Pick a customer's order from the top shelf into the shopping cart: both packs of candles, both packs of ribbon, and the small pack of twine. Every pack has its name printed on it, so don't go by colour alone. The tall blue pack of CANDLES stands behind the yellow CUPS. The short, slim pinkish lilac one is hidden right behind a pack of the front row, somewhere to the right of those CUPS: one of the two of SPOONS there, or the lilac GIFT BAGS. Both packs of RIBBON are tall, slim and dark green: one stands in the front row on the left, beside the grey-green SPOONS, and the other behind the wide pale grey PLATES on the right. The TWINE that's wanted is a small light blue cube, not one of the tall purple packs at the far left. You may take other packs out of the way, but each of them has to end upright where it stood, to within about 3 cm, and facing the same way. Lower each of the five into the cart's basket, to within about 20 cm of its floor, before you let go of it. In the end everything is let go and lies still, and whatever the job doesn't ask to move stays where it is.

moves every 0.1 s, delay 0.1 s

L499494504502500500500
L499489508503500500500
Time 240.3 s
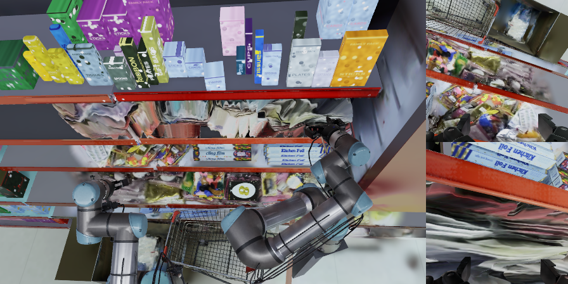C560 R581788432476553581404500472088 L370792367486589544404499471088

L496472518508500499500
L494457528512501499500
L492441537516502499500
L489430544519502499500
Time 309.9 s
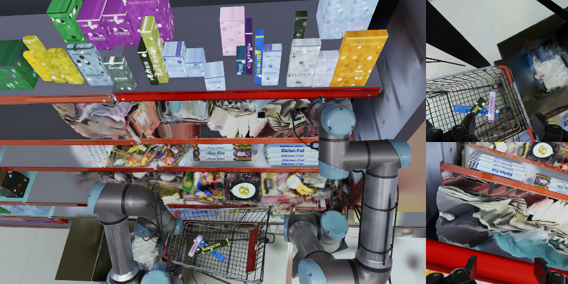C560 R560726406497573568402511484074 L388933359504598482413512547077

R493448507512503501494 L454431481507469504506
R494448508512503501492 L454431478508469504507
R494448509512503501494 L454432477508469504505
R494448511512503502495 L454432475509469504505
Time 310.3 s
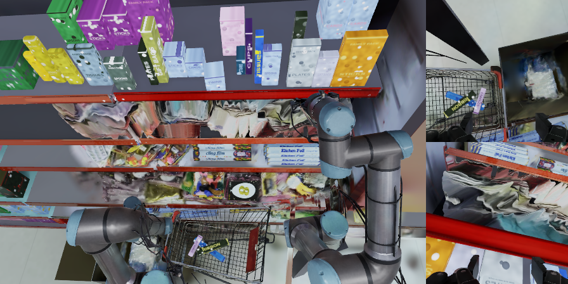C560 R558714407499566575402512488068 L376917355504599489403507524083

R493448513512503502500 L454432474509468505500
R493448515512503503500 L454432473510468505500
R493449517512504503500 L454431472510468505500
R493449520512504504500 L455431471511468505500
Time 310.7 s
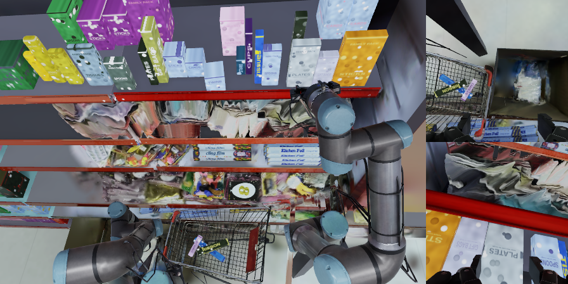C560 R557702410500558581401512491064 L365900349502600498400502498087

R492449522512504504500 L455431470511467506500
R492449526512505505500 L456431470512467506500
R491448529512505505500 L456431469512467506500
R490448533512506506500 L458431467512468507500
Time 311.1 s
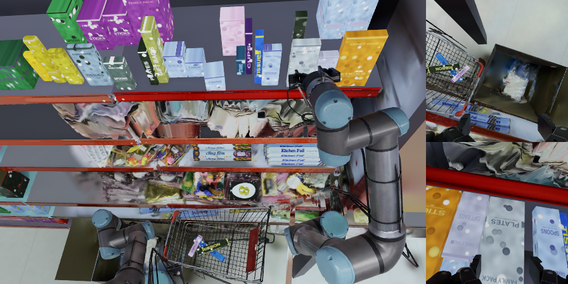C560 R555690416502550587401510496064 L354884343497600507404499472087

R489448537513506507500 L459431465512468507500
R488448544513507507500 L461430463512468507500
R487449551513508508500 L463430461512468507500
R490461541510506506500 L472447470509476505500
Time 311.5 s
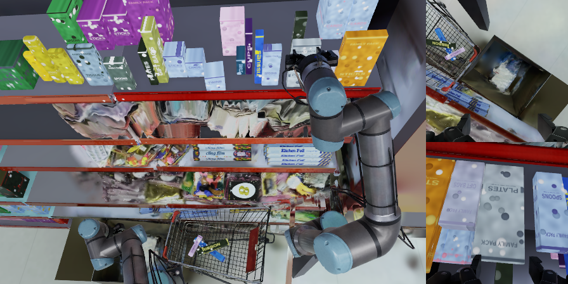C560 R553677424504541591400505502064 L344868335489598515415498447087

R493473529507504505500 L482463479506483504500
R496485517504502503500 L490479487504490502500
R498492508502501502500 L495489493502495501500
R499496504 L497494497
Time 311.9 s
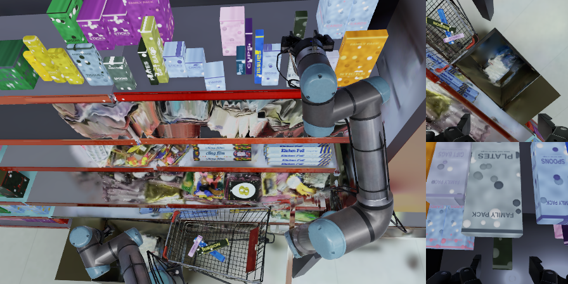C560 R551670433506535594400500506064 L339858329483597518425499434087

R500498502 L498497499
hold
hold
hold
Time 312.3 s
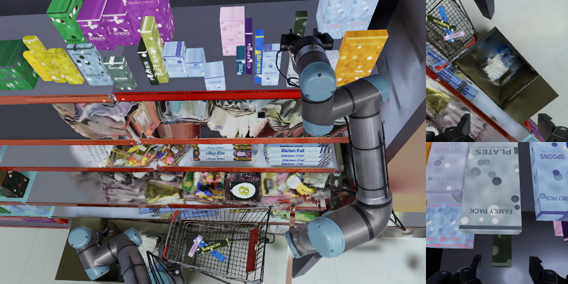C560 R551669433506534594400500506064 L338856329482597519426499433087

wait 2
R501502504
R501503509499500499500
R501504514498500499500
R502505518
R502506521497501499500
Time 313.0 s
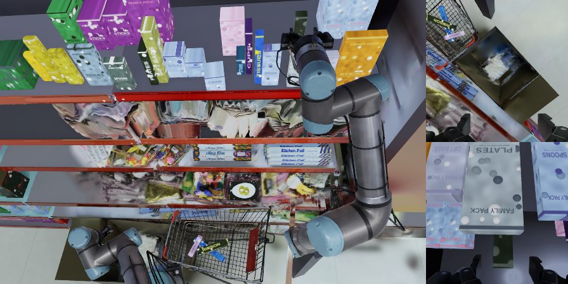C560 R551670435506535594400500507064 L338856329482597519426500433087

R502506522497501500500
R502506522497500500500
R501506523497500500500
R501506523497500500500
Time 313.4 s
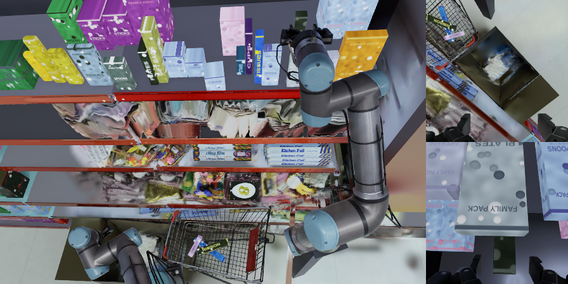C560 R552671440507537593400500507064 L338856329482597519426499433087

R501506523497500500500
R501506523497500500500
R501506523497500500500
R501506522497500500500
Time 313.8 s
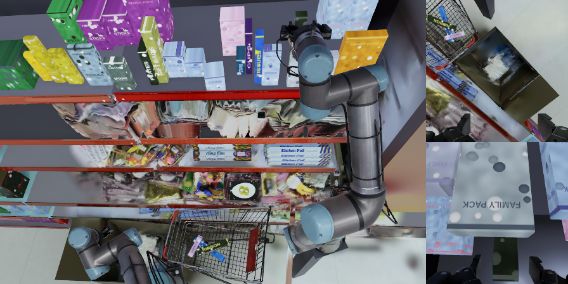C560 R552672446507539592400500508064 L338857329482597519426499433087

R501506521497500500500
R500505516497500500460
R500503511498500500460
R500502506499500500460
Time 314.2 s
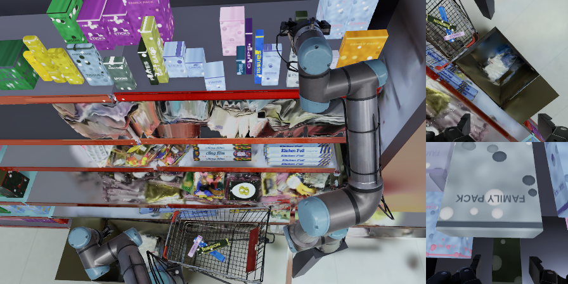C560 R553673450507541591400500508064 L338857329482597519426499433087

R499501503
R499501502500499500460
R499501501500499500461
R499501501500499500471
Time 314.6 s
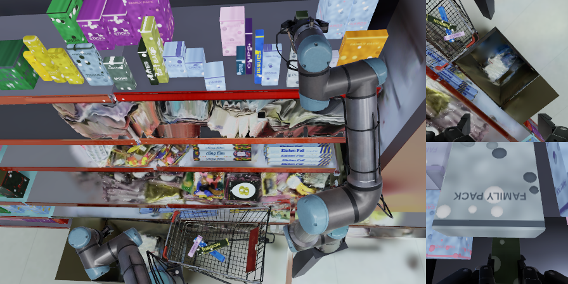C560 R553674451507542591400500508029 L338857329482597519426499433087

R500501501500500499471
R500501500499500499471
hold
hold
hold
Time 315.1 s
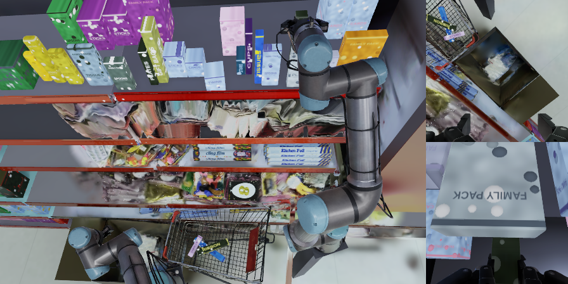C560 R553674452507542591400500507029 L338857329482597519426499433087

hold
R498493497503500501490
R496485495505500502490
R493470492511499502490
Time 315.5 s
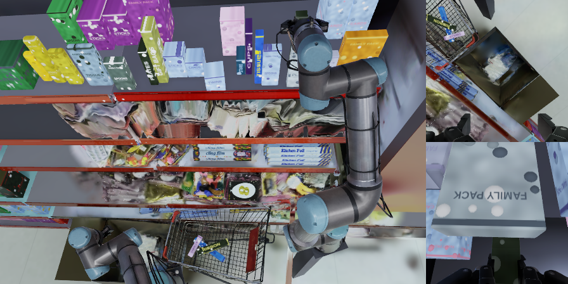C560 R553674452507542591400501507029 L338857329482597519426499433087

R491457488515498503490
R490441483521497502490
R489431480526497501490
R487424475529496501490
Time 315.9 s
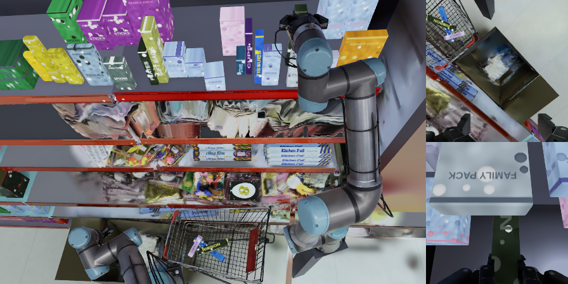C560 R551665450505531595400498506029 L338857329482597519426499433087

R485420472531496501490
R480420465531494503490
R475421461530492505490
R468425455528490510490
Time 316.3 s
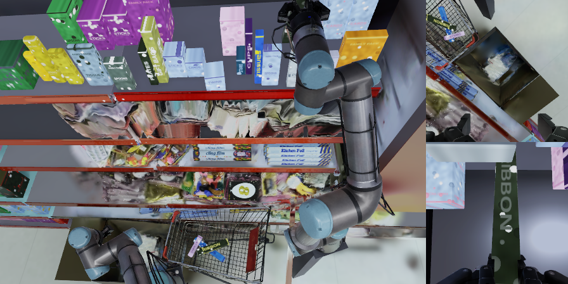C560 R547647444501507600400497501029 L338857329482597519426499433087

R474443463520491509490
R471446460518490511490
R469449457516487514490
R465447452515485517490
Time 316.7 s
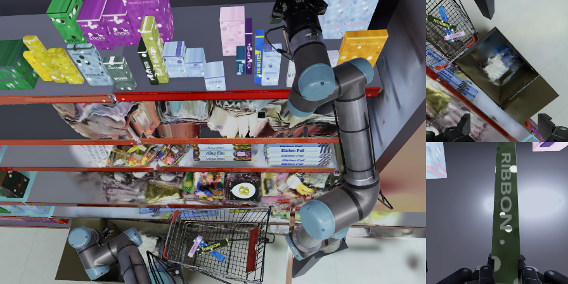C560 R539631435493487599401491492029 L338857329482597519426499433087

R462446447514482519490
R461447444513480521490
R463449443511479521490
R466451442509478522490
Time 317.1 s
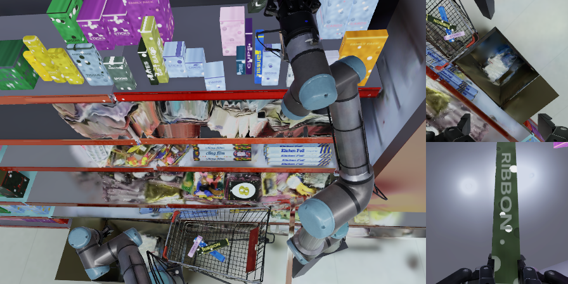C560 R530619424483474595405479477029 L338857329482597519426499433087

R476463456506483516490
R484475469504488511490
R492486482502493507490
R496493490501497504490
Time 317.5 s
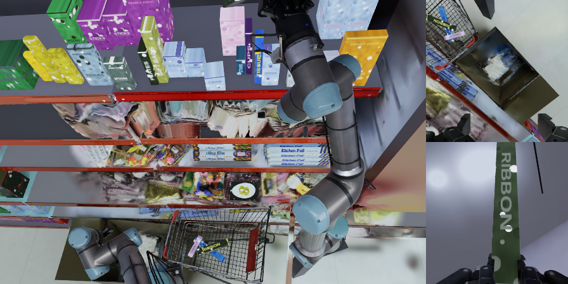C560 R523609413473465590413468462029 L338856329482597519426499433087

R498497495
R499499497
hold
hold
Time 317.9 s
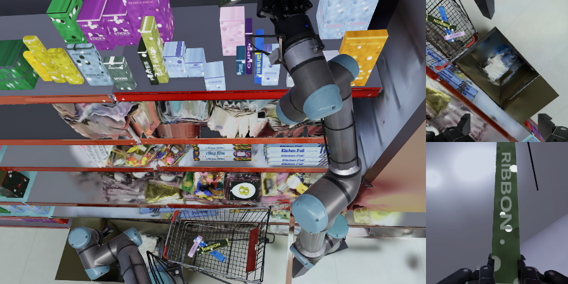C560 R522608411472463589415466460029 L338856329482597519426499433087

hold
hold
hold
hold
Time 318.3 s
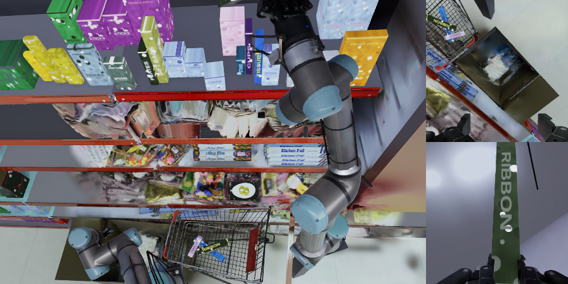C560 R522608411473463589415466460029 L338856329482597519426499433087

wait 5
R493504504498498499490
R471518513495495497490
R439542525489490494490
R399573536482484490490
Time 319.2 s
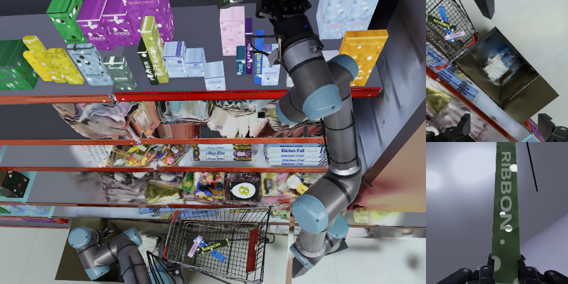C560 R520609412471465589415466459029 L338856329482597519426499433087

R409567531484486491490
R380595530479482488490
R407576520484486490490
R377610515478481486490
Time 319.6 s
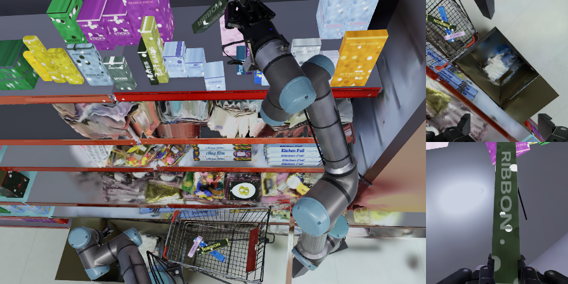C560 R498626420458480589418466454029 L338856329482597519426499433087

R404588508483485489490
R374628497477481485490
R402603494482485488490
R426579493486489491490
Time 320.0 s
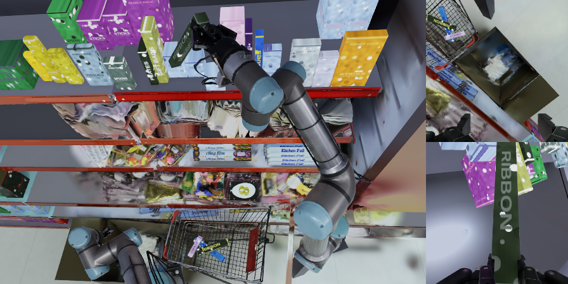C560 R472649424445499583422466448029 L338856329482597519426499433087

R405615478481485487490
R426592481485489489490
R398644459477483483490
R420617464482487486490
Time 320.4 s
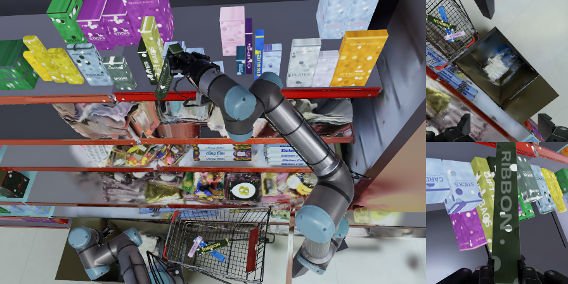C560 R452673421437516576424466444029 L338856329482597519426499433087

R440591470486490489490
R430626449482487485490
R447600458486490488490
R434646431480486482490
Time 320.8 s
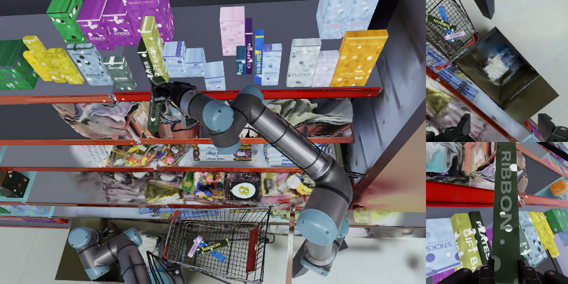C560 R434700412432533565427466441029 L338856329482597519426499433087

R450617443484489485490
R464589455488492489490
R463614438485491485490
R473589451488493488490
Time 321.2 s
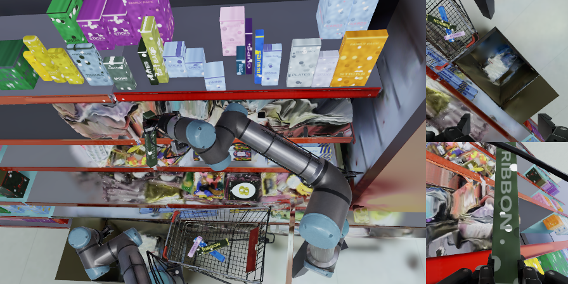C560 R421728399431550553428466439029 L338856329482597519426499433087

R472621429484491484490
R480595443488493487490
R484609432487492485490
R489606432487492485490
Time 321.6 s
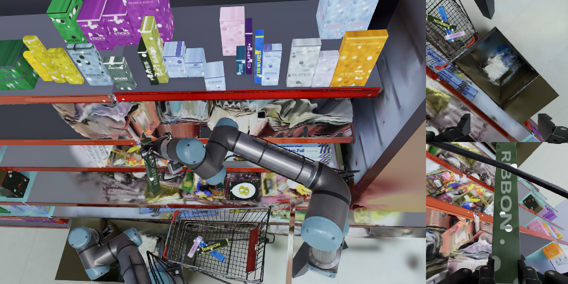C560 R414752386435563542429467438029 L338856329482597519426499433087

R493592440489493486490
R497567456492495490490
R499542472495497493490
R499523484497498496490
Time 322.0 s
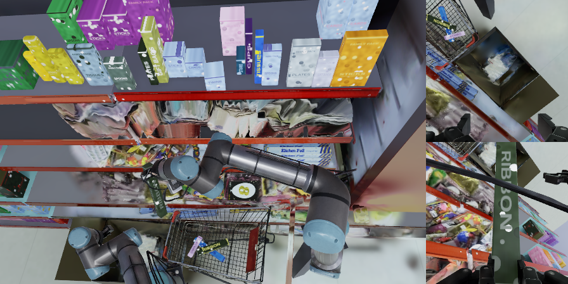C560 R412774372440573532429469437029 L338856329482597519426499433087

R499512492
R499507495
R499504497
R499503498
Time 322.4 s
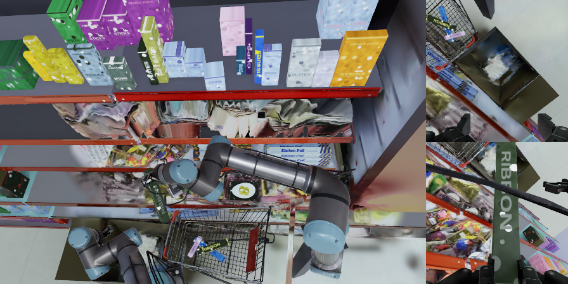C560 R412778370441575530429470437029 L338856329482597519426499433087

R500502499
hold
hold
hold
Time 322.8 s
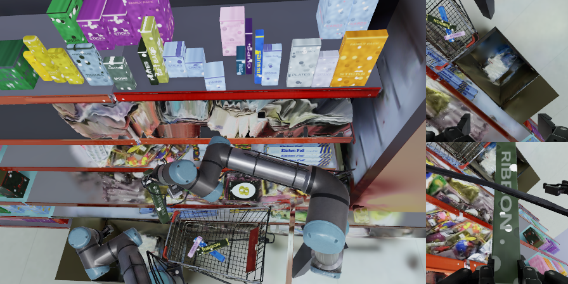C560 R412778369441575530429470436029 L338856329482597519426499433087

hold
R500498500
R500498501
R500498500
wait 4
R497503501
R490515504501500498490
R479535507502498495490
R466561512503497491490
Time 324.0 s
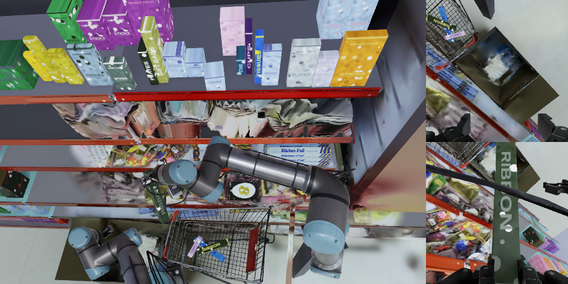C560 R411779369441575530429470437029 L338856329482597519426499433087

R455589516505495487490
R445617519506493483490
R456599515505494486490
R453620516505492484490
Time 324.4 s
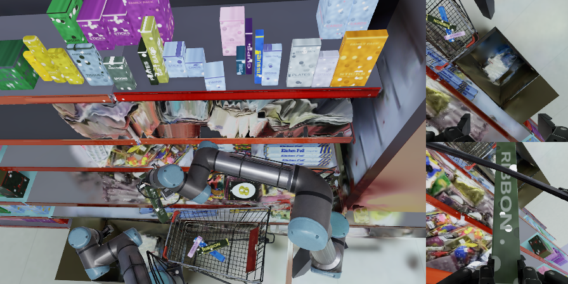C560 R402797373448579531429479433029 L338856329482597519426499433087

R452643516505491481490
R462619513504492484490
R462647513505491481490
R474613509504493486490
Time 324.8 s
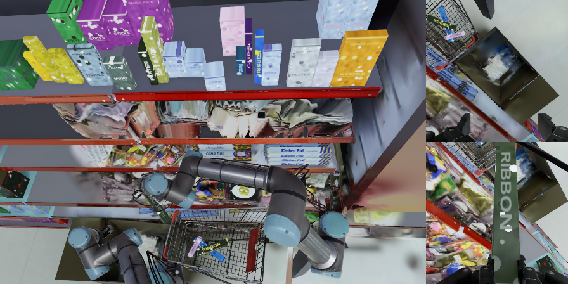C560 R391826377457585531431491428029 L338856329482597519426499433087

R475644509505491482490
R483613506503493486490
R485649505504490482490
R491617503503492486490
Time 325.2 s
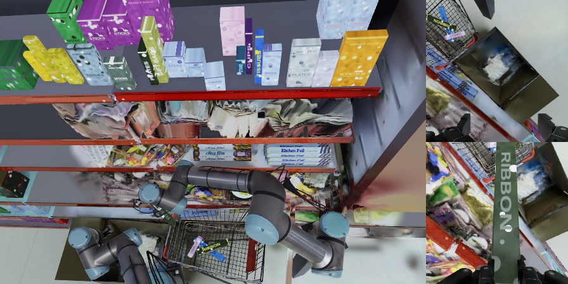C560 R384856380466589532435503424029 L338856329482597519426499433087

R496654502504489481490
R500620501503492485490
R508657499503489481490
R509622499502492485490
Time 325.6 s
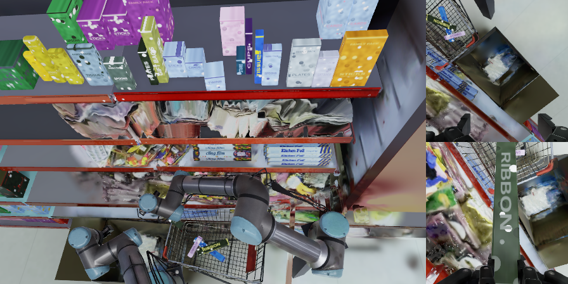C560 R383888381476592532442513419029 L338856329482597519426499433087

R520657496503489481490
R519622496502491486490
R532654493503489482490
R528620494502491486490
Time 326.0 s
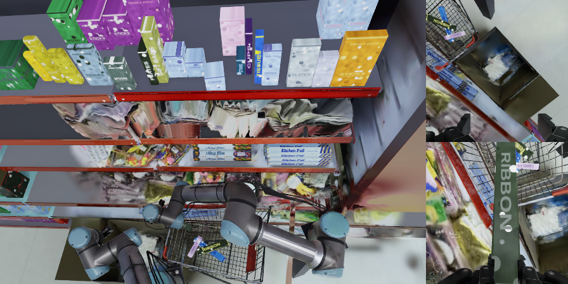C560 R386920380486594532451522415029 L338856329482597519426499433087

R542648491502489482490
R535614492501491486490
R551639489501489483490
R541606491501491487490
